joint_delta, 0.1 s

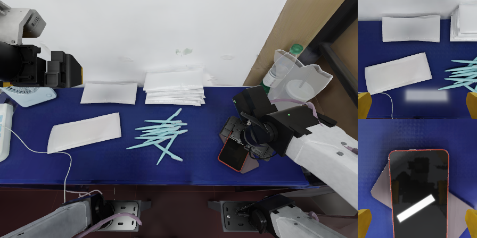R joints 17 68 42 -52 15 49, 220 -204 73, 26 -18 -95, -55 -84 0, 94. L joints 13 76 97 -83 6 12, 273 276 299, 47 1 -88, 1 -100 0, 94. Camera 52 5 540, 46 0 -89, 1 -100 0

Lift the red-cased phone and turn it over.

R501500495506507503500
